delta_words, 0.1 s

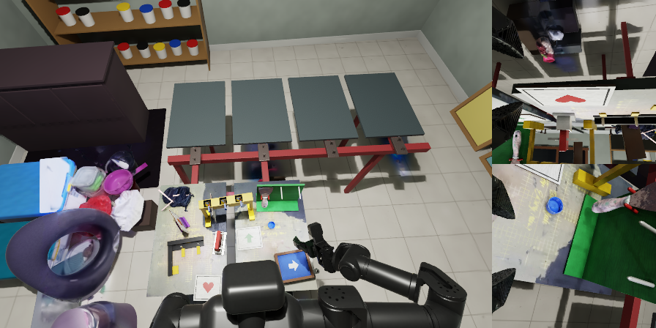R 250 1189 255, -19 82 54, 94 1 33, 63. L -160 1351 -44, 2 36 93, 4 -93 36, 56. Camera 1351, -2 88 48, 100 2 0

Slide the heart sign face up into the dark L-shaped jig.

R right 0 close 1 L left 1 up 3 away 7 tipnear 11 cw 7 tipleft 4 open 33
